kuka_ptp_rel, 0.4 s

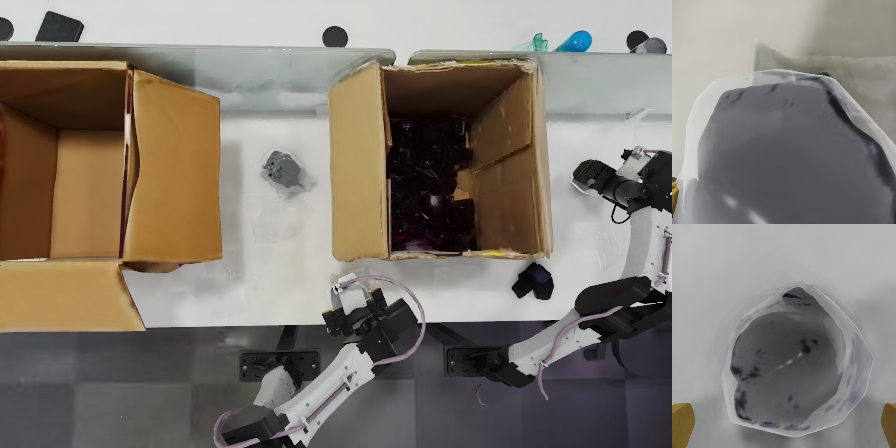R joints -33 136 116 -44 0 -2, 479 -573 60, 39 -23 -89, -51 -86 0, 93. L joints -58 84 54 -58 -16 -81, 166 90 70, 26 13 -96, 39 -92 -2, 94. Camera 294 172 984, 8 -5 -100, -1 -100 5

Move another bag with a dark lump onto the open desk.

R: PTP_REL {A1 0.29, A2 5.71, A3 2.70, A4 5.29, A5 0.58, A6 0.24}
R: GRIP(94.0)
L: PTP_REL {A1 12.03, A2 -14.00, A3 4.77, A4 -12.64, A5 5.76, A6 8.53}
L: GRIP(94.0)
